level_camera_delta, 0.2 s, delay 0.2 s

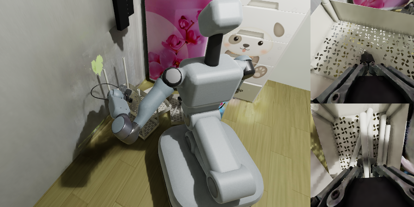R 255 1245 1116, -1 99 10, 100 1 1, 15. L -192 1009 949, 22 77 60, 93 1 -37, 0. Camera 1299, 0 74 67, 100 0 0

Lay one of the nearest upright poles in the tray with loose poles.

R501513498500500500485 L499509493497499500500
